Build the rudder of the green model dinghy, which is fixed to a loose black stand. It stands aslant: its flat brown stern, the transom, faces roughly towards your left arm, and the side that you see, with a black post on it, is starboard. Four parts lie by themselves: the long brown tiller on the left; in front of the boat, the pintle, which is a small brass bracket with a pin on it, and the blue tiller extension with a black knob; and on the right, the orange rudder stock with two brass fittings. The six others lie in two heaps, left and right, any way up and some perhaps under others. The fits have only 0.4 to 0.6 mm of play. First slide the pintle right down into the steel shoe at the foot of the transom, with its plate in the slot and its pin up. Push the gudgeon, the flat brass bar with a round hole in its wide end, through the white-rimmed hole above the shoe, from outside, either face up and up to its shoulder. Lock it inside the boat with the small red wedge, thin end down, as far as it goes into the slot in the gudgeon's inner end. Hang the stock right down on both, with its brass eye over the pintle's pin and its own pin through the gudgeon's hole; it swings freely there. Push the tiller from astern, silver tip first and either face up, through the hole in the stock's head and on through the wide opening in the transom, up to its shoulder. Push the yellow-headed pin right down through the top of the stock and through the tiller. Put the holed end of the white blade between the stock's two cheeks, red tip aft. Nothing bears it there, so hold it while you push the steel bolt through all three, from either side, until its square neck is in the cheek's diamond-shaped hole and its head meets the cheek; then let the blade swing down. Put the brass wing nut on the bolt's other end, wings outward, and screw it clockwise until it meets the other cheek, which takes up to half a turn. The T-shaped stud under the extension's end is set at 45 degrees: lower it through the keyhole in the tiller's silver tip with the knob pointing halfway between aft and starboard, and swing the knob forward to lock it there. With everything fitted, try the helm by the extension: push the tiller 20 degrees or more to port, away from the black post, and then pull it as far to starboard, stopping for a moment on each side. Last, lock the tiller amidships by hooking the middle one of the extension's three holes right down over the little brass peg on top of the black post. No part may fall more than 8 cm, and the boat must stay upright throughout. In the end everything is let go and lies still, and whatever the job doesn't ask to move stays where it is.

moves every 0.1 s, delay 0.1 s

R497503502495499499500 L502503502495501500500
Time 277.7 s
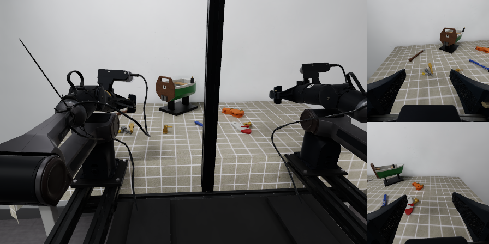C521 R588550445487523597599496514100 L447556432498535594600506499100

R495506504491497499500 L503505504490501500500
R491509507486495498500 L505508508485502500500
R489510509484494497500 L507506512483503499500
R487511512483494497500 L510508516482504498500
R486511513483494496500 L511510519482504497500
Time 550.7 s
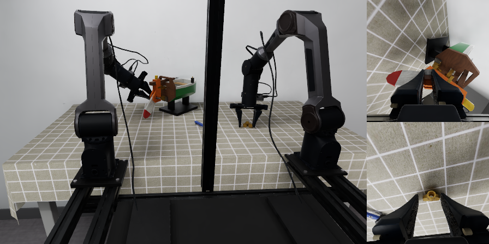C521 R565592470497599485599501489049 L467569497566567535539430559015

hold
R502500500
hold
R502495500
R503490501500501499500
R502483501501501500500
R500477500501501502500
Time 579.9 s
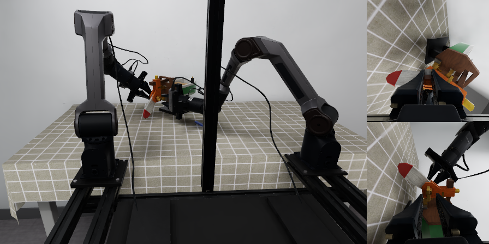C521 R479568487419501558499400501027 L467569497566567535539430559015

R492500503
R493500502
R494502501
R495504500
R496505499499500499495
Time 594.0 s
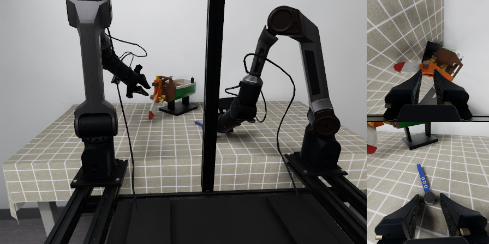C521 R529591457472563573594500535045 L464561490554566552521429568025

R498499502
hold
hold
hold
R500500499499500500460
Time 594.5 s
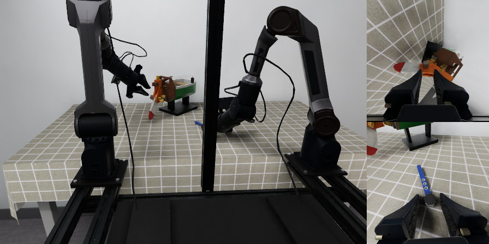C521 R529591457472562573594501535045 L464561490554566552521429568025

R500500499499500500460
R500500499499500500472
R500500499499500500480
R500500499499500500480
R500500499500500500480
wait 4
R500494500 L500492499503501502500
R500489500500500501490 L500484497506502503500
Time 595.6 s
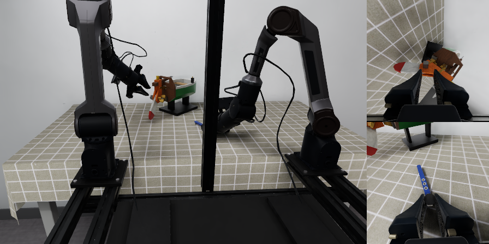C521 R529591457472562573594501535021 L464561490554566552521429567025

R499484502499500503490 L500474496510504505500
R498482503499500505490 L500468494513505507500
R498481506499501507490 L500464492515507508500
R498481507499502509490 L501462492516508509500
R495476510498502512490 L501462493517509511500
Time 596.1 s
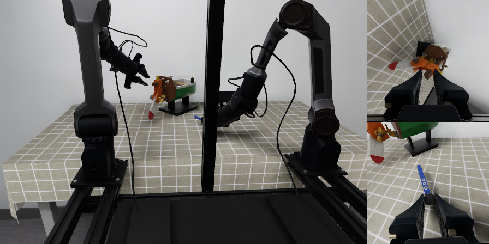C521 R528585458469562572594508534021 L464548489552561560530421554025

R492471513497502516490 L501461493518509512500
R488463517496501519490 L501460495519510513500
R485456521495501522490 L501459497519510513500
R481450525495499522490 L501460499519510513500
R480446527495498522490 L501461499518510514500
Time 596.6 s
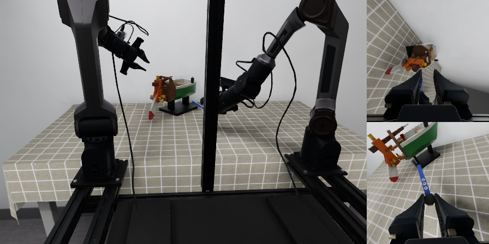C521 R524571464456558569590532530022 L464532487552553567548417529025

R480451526496497517490 L501467500516509513500
R482457525496497512490 L501471500514508512500
R483462523497497509490 L501475501513507511500
R490474516498498506490 L501483501509505507500
R490476518498498503490 L501482501510505508500
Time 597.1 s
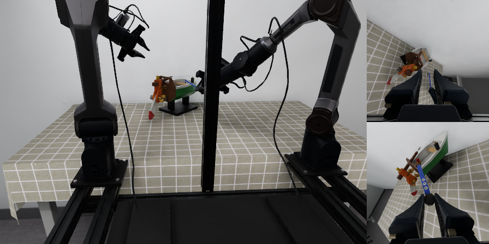C521 R516554474443552563580553529022 L465521487552547571562422506025

R488473522498497502490 L501479502511506510500
R487474523498498501490 L502478502511506510500
R486478525498498498490 L503478503513508512500
R485482528497498495490 L505478504514510514500
R483485530497500493490 L506478507515511516500
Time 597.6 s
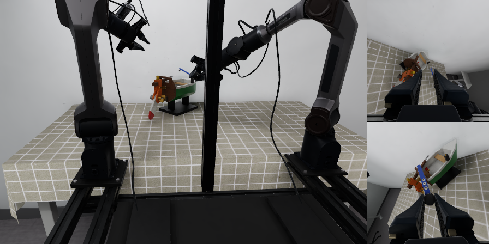C521 R510543482439552559577556530022 L465513488552544573572431490025

R484488530498502491490 L506480509514512516500
R487493528499503490490 L505487512513512516500
R488497525499504490490 L506492513512513516500
R488500521499504491490 L507498516511514517500
R488501520500505491490 L508502518511515517500
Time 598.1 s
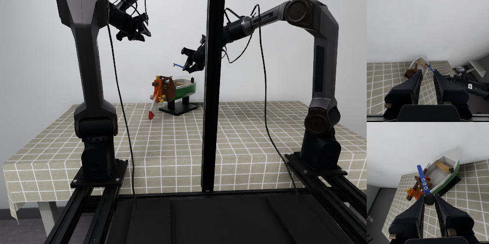C521 R504539494448561559584547526022 L467506492555542573581452467025

R488503518501505492490 L509509520510516517500
R489504518502506492490 L510514522509516517500
R490505517502506493490 L510521525508517516500
R491505516502506493490 L510526527508517516500
R492506513502506494490 L510530528507517514500
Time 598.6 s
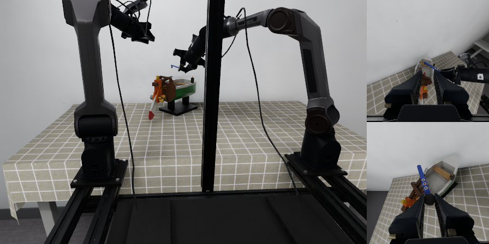C521 R500540502460566563591537520022 L469511501560546565579476444025

R493506511502505495490 L511533528506516513500
R495505508502504496490 L509528523504513510500
R496507506502503497490 L509529521504512509500
R496507505502502498490 L508528520503511507500
R496507504 L508527519503510506500
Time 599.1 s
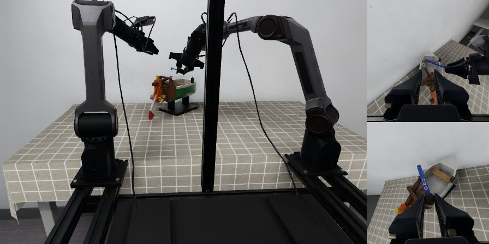C521 R498543505468568566594531514022 L472524511564552556569492428025

R496506504 L508523515502509505500
R497505503 L507519512502507504500
R497504502 L507515509502506503500
R497503501 L506512508501505502500
R496503501 L506510506501504502500
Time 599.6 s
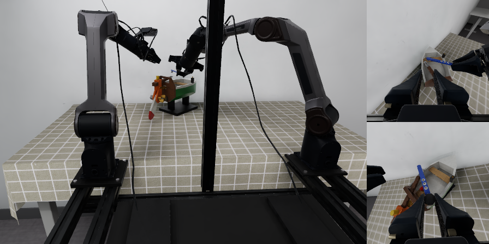C521 R498546506470568567595530513022 L473534517566555551562497422025

R496503501 L505509505501503501500
R495503501 L505508505501503501500
R495504501 L505508505501503501500
R495504501 L505507505501503501500
R496504501 L505506504
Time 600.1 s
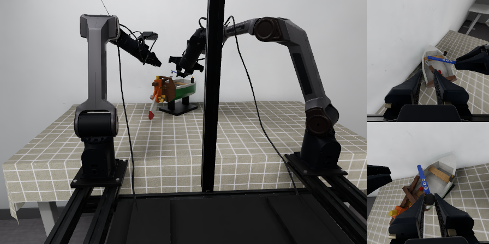C521 R498547506470568567595530512022 L474537519567556549560499420025

R496503500 L505503502
R496502500 L504501501
R496501501 L504500501
R495500501 L504500501
R495500501 L504501501
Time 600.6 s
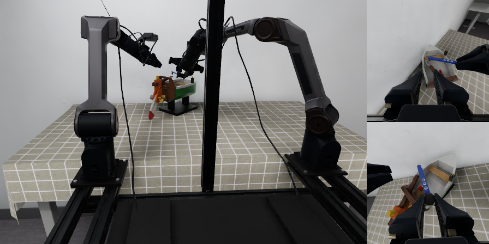C521 R498548506470568567595530513022 L474538519567556548559500419025

R496500500 L503501500
R497501500 L502500500
hold
hold
hold
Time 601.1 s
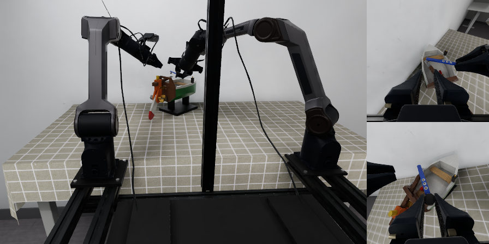C521 R497548506469567568594530514022 L475538519567556548558500419025

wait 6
R502501501
R503503502
R502504502501499499490
R502504502501498499490
R501502502
R501501502
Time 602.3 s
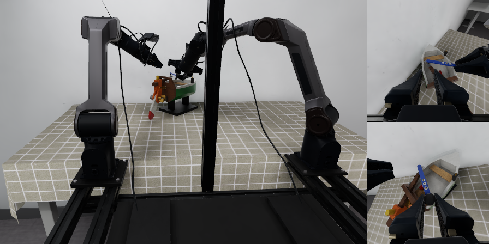C521 R497549506468567567594529516022 L475538519567556548558500418025

R502499502
R502499502
R502500503
R502499503
R502499502
R502499502
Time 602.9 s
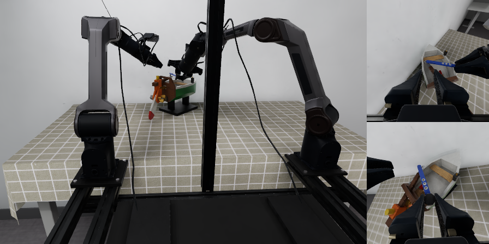C521 R497550506468567567594529517022 L475538519567556548558500418025

R502499502
hold
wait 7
R499500500500500501490
R499501499
R500502499
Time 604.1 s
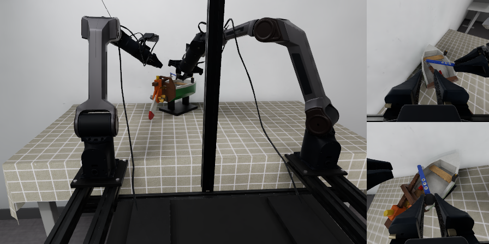C521 R497550506468567567594529517022 L475538519567556548558500418025

R501503499
R501503500
hold
hold
R501502500
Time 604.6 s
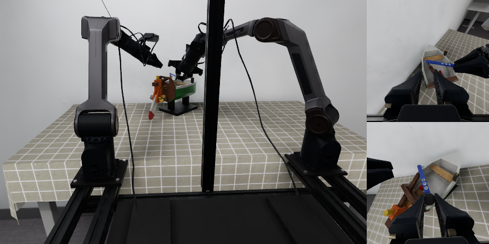C521 R497550506467567567594530517022 L475538519567556548558500418025

R501503500
R501503500
R501503500
R500502500
R500502501
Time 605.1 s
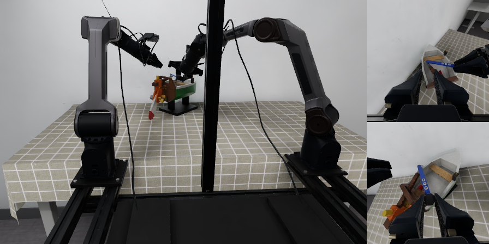C521 R497551506467567567594530516022 L475538519567556548558500418025

R501502501
R501502502
R501503502
R501502503
R500502503
R501503503
R500502503
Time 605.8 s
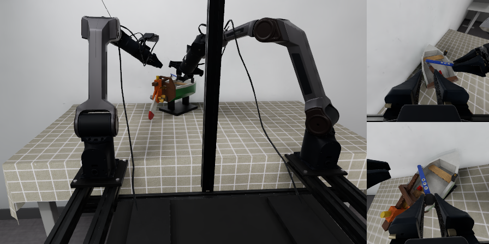C521 R498551507468566567594530516022 L475538519567556548558500418025

R500502502
R500502502
R498502500503500495490
R497502499505500490490
R497502498507500485490
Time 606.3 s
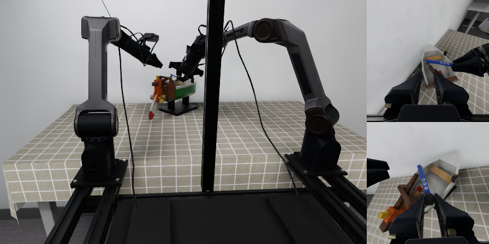C521 R497552508468566568595527518022 L475538519567556548558500418025

R500502498507501483490
R501502498507502483490
R501502498507502484490
R501503498504502489490
R501503498502502494490
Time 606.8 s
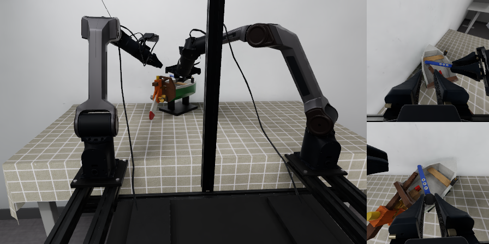C521 R497552507481564575598505520022 L475538519567556548558500418025

R500502499501501497490
R500501499
hold
hold
R500500498
hold
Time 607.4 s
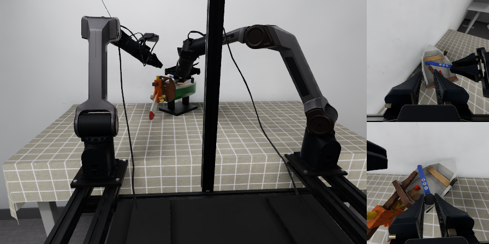C521 R497553508483563576598502520022 L475538519567556548558500418025

hold
hold
hold
hold
hold
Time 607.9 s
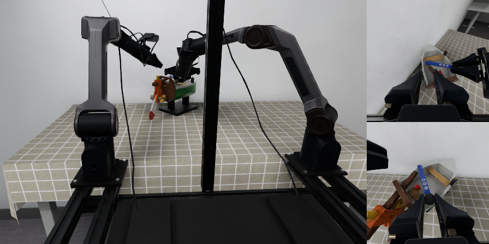C521 R497553507484563576598502519022 L475538519567556548558500418025

hold
R504500503500495500490
R509501506499490499490
R512501507499484499490
R514501509499480500490
R514502509500480500490
R513501509500481500490
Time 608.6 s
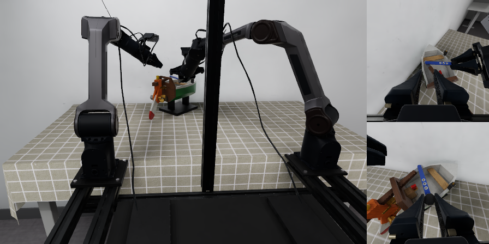C521 R500553509473564572594500535022 L475538519567556548558500418025

R510500508500483501490
R509499508500485501490
R507500507501488501490
R507500506501489501490
R506500506501490501490
